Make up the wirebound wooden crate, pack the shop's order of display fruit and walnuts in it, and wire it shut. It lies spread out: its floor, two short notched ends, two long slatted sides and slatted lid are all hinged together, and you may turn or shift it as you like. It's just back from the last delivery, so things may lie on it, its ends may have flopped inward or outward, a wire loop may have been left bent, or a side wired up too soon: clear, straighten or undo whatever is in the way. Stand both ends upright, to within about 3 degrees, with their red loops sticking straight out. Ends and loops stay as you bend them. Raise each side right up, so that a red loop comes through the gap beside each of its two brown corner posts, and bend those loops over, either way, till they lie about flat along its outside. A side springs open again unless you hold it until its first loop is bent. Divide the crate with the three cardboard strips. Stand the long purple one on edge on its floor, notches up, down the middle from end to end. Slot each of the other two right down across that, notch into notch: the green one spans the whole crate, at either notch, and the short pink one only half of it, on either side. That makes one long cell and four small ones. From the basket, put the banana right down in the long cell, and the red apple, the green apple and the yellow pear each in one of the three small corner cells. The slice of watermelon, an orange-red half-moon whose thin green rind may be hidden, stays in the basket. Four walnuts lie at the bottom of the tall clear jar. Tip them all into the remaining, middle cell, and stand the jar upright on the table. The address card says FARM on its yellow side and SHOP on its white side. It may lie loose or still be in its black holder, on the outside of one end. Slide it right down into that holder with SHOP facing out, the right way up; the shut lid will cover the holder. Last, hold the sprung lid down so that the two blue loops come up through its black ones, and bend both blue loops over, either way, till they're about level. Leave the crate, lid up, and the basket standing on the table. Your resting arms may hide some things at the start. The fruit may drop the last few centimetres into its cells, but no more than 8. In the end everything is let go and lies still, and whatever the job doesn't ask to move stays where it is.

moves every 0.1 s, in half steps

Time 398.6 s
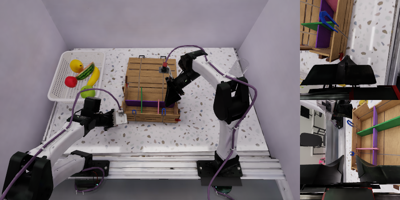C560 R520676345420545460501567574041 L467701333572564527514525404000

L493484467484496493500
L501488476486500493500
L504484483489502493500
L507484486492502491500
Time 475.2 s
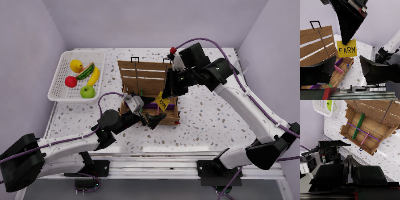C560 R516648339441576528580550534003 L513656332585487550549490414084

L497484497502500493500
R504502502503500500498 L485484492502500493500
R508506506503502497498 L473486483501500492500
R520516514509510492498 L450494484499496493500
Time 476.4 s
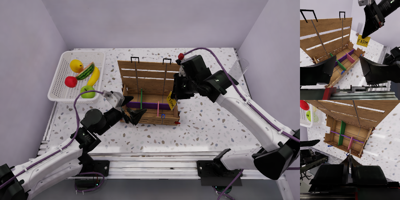C560 R528659346463578550593530523003 L490661339572500569569486429084

R556530542524538485498 L439510554476472499500
R552528540525538487498 L444500552479474497500
R555528540525538487498 L443494553481472495500
R555528540527540485498 L443498556479472497500
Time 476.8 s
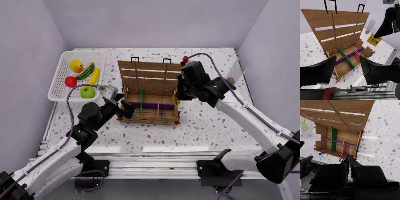C560 R535665351476576561597520512003 L480665347560510579579482442084

R553524539527538488498 L447496555482474497500
R550526534525536489498 L442496559482472497500
R547524531524534491498 L442502559481470495500
R542520528522530492498 L444500555483472496500
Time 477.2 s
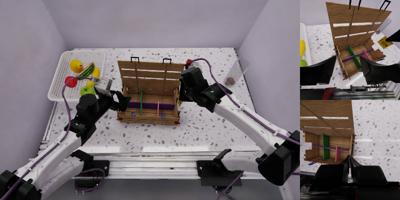C560 R540670355490572569599513502003 L470669355547522586588479457084

R534520521519526495498 L441496557485468494500
R527520517516522497498 L438492563485466494500
R520518512514518498498 L439490562488466495500
R516518507511514501498 L435492565488464495500
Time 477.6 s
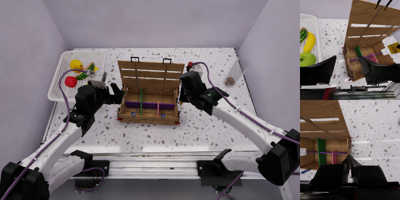C560 R543674357496568573599510496003 L461671363534532589593478472084

R511518504508512501498 L432494565488462495500
R508518501507510502498 L435492563489464496500
R508516501506510500498 L430492566489462496500
R509516498506508500498 L429494568489460496500
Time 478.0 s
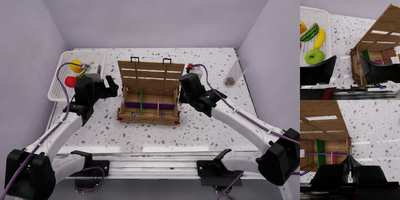C560 R543676358497567574599510495003 L452674371519541589597478489084

R509514498506508500498 L432494565492462496500
R510514497504508499498 L429496568490460498500
R510510497504508499498 L426498567490458498500
R512506498503508500498 L428494566492460496500
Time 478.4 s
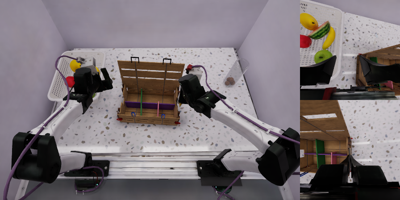C560 R543677358496567575599511495003 L442677380504549587598480507084

R512506498503508500498 L425496566492458496500
R513508497503508500498 L421498564490456498500
R513508497503508500498 L427496562492458499500
R512508495503508500498 L424500564492456499500
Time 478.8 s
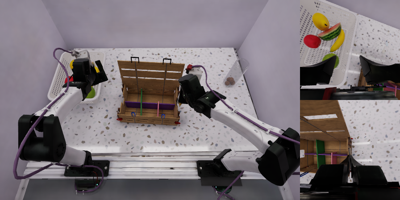C560 R543677358496566575599511495003 L433679388489556582596484524084

R512508495502508499498 L419504563492456499500
R512506495502508499498 L422504560492458499500
R513506497502508499498 L418504561492456499500
R513506497502508499498 L417506560490454501500
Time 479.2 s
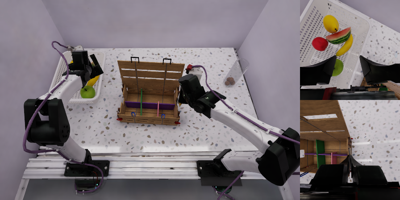C560 R543677358496566575599511495003 L423682397475562575591488540084

R513506497502508499498 L421504556490456501500
R512506495502508499498 L417508557490454501500
R513506497502508499498 L416512552487454500500
R512506495502508499498 L422512547490458501500
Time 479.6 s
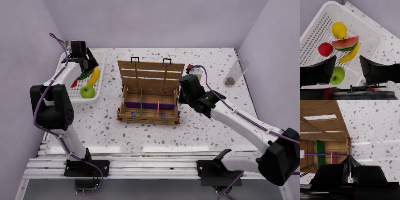C560 R543677358497566575599511494003 L413684407463567565583493555084

R512506495502508499498 L425518542491460502500
R512508495502506499498 L433522533491464502500
R510508494502506499498 L441518529494468502500
R509508495 L450518524498474501500
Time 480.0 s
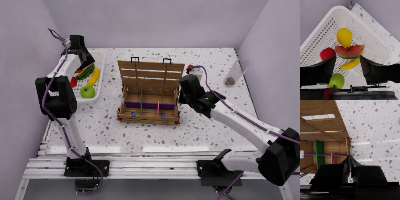C560 R543678358498566575599510494003 L406688413455570555576498565084

R509504495 L457518518501478502500
R507504496 L463514515503482500500
R507504496 L467508520506484500500
R507504496 L470504520508486501500
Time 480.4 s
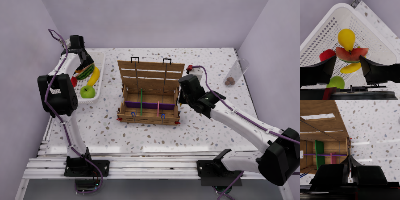C560 R543678358498566575599510494003 L403692414453572552574500568084

R507504496 L470504517508488501500
R507504496 L473504518510488502500
R507502496 L473504520510488502500
R504498499 L474502522511490501500
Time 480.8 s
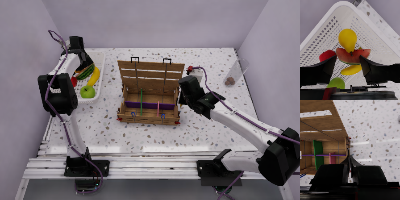C560 R544679357499566575599510492003 L402694414453572550573500568084

R502496499 L475502523511490501500
R500496500 L477496522511490501500
L480492522511490501500
L482490523513492502500
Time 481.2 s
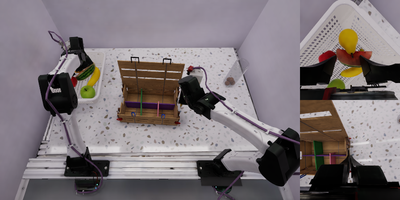C560 R544679357500566575599510492003 L401695414453573550573501569084

L483488520513492502500
L483488520513492502500
L483488520511490501500
L484488519511490501500
L483488517511490501500
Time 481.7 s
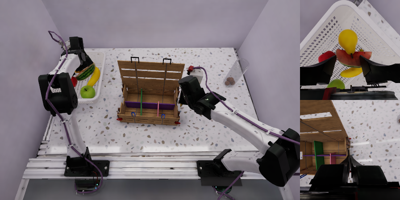C560 R544678357500566576599510492003 L401695414452572550573500569084

L483488517511492501500
L483490517511492501500
L483490517511492501500
L483490517511492501500
L483490517511490501500
L483490517511490501500
L484490516511492501500
L484490516511492501500
L484490516510492502500
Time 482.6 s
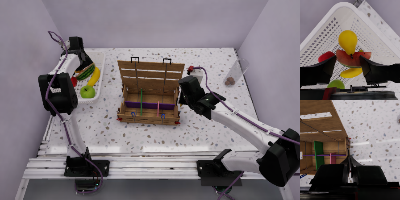C560 R544678357500565576599510492003 L401695415452572551573500569084

L486492514510492502500
L488492513508492501500
L486492512508492501500
L486492512508492501500
L486492512508492501500
L486492512508492501500
L486492512508492501500
L486492512508492501500
L491494511507494502500
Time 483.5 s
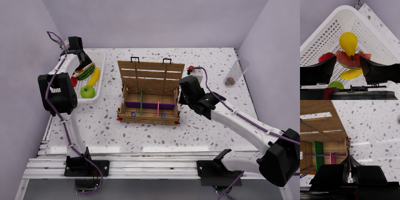C560 R544678357500565576599510492003 L399695416451571551571498571084

L494494508504496502500
L498494507
L500496506
L501496504
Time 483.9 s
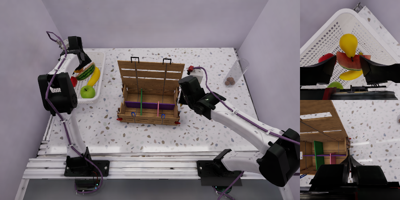C560 R544678357500565576599510492003 L399694416450570551570498571084

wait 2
L498498504
R497502500 L498500507
R493504498501500502498 L495502512
R489506496 L492504515
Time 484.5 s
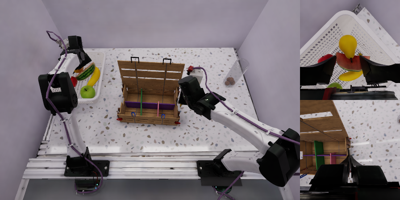C560 R543678357499565576599510492003 L399694418450569552570497571084

R486506496506500500498 L484510519
R483506499506502500498 L480514520
R484506500507502499498 L479522518
R486506502507502499498 L479526518
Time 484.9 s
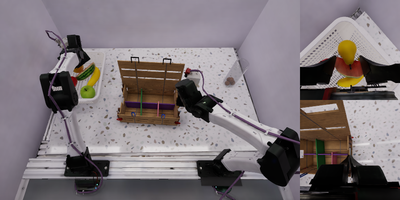C560 R541679356498564577599511493003 L395696422449569552569496573084

R490510503506504500498 L482530515
R493514504 L484530519497504500500
R494516505 L487524516497506500500
R494518505 L492518515497506500500
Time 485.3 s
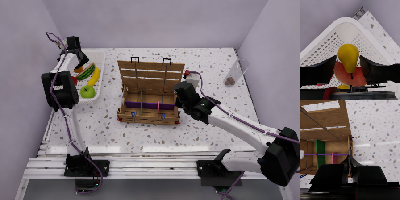C560 R540680356499562579599511492003 L392701424448569550567498574084

R493520504 L496508514500508500500
R491522502 L502500512502508499500
R492522499 L504498507499508498460
R492520496 L505498506499508498460
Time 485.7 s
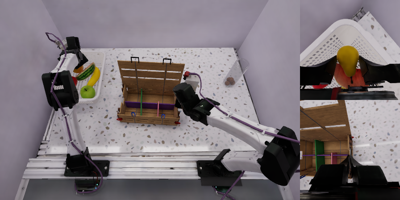C560 R540682355500561579599511492003 L391701425448569550568497574073

R490518495496498501498 L505500503499506498460
R492516494493498501498 L507502499499506498460
R492514496490498501498 L507502499499506498460
R490516495487498500498 L507502499499506498460
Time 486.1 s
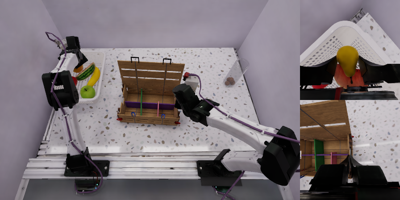C560 R540683355500562579599511492003 L391701425448569551568497573071

R490518498482496500498 L507494499497506497490
R491518502477496501498 L509486498499506498490
R491516505474496501498 L507476496499506498490
R491516502476494502498 L507468496497506500490
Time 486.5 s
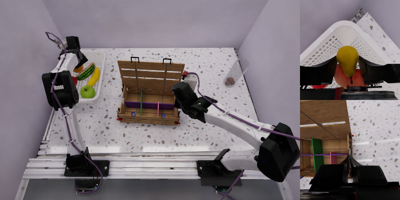C560 R540684356501566575599509491003 L391701425448569551568497573071

R490516501479494502498 L507462496497506500490
R489514499481494503498 L506458498
R490514501481494503498 L507462496
R491514502482494500498 L508464494
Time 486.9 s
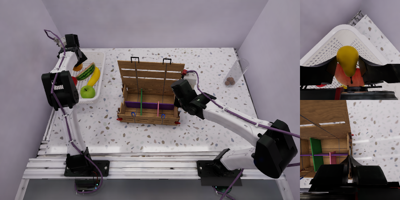C560 R540685356501570572599508491003 L391698426448569551568497573071

R491514502483494501498 L508464494
R491514502484494500498 L508466494
R491514502487494500498 L508470494
R493512501488494502498 L508476494
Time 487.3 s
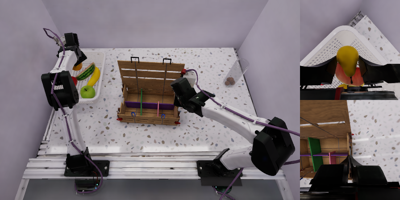C560 R540686357501572570599507491003 L391697426448569551568498573071

R493510501488494502498 L508474494
R492508499490494501498 L507474496
R492506499490494501498 L507474496
R492506499490494501498 L507474496
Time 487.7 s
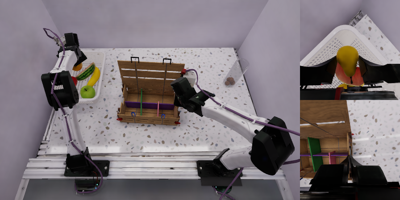C560 R540686357501572569599508491003 L391697425449570550569498573071

R492506499490494501498 L507474496
R492506499491494502498 L507474496
R492506499491494502498 L507474496
R492506499491494502498 L507474496
R492506499493496501498 L506474498
R492506499493496501498 L504472499
R494506500493496501498 L504472502
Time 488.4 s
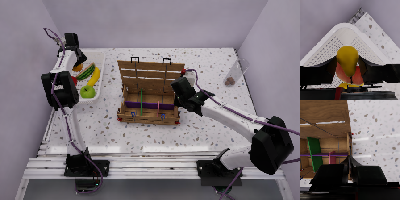C560 R540687357501573569599507491003 L392698425450571550570499572071

R494504500493496501498 L503470503
R494504500493496501498 L503470503
R494504500493496501498 L503470503
R494502500493496501498 L503472503
R494502500493496501498 L503472503
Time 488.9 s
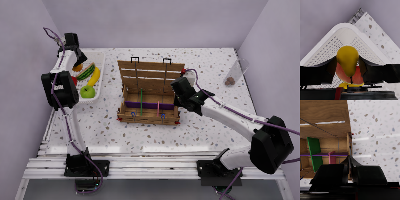C560 R540687357501573568599507491003 L392698425450571550570499572071

R494502500494496500498 L503472503
R494502500496496501498 L503474503
R494502500496496501498 L503478503
R493502498496496501498 L501488502
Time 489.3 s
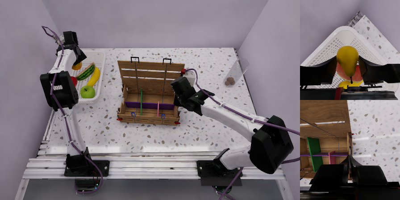C560 R540687357501573568599507491003 L392694425450570551570498572071

R494502500496496501498
R494502500496496501498 L501504502
R493502498496496501498 L501504502
R493502498496496501498 L501504502
R494502500496496501498 L503506500
R493502498496496501498 L503506500
R493502498496496501498 L502506499
R494504500496496501498 L509498492
R494508500494496500498 L514488486
R494512500496496498498 L531472469500502500490
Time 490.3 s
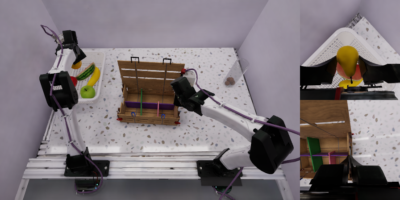C560 R540687357501573568599507491003 L392691425450569552570497572071

R493516501495496497498 L544460450500504497490
R493518501495496497498 L544468450
R493520501495498497498 L552468453502506499490
R496520501 L559476453500508497490
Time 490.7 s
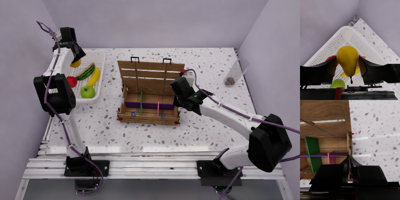C560 R539689357501574567599506491003 L397681417451567555572496570071

R498520501 L562490440497508497490
R498518501 L550494457499506496490
R498522501497498497498 L552488456502506496490
R498524501 L554488455502508496490
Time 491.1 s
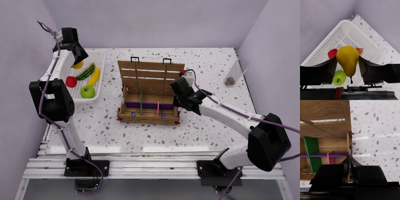C560 R539689357502574567599506491003 L404675410453567558575495566071

R498528501 L562494440499510496490
R498524501 L555496456502508496490
R500522500 L555492456502508496490
R500522500 L557498452500508494490
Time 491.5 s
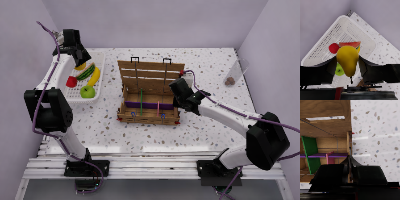C560 R539691357502574567599506491003 L411668402457565562578493562071

R500522500 L562502440498510494490
R500522500 L553510451498508494490
R500520500 L554506449498508494490
R500520500 L556510445498508494490
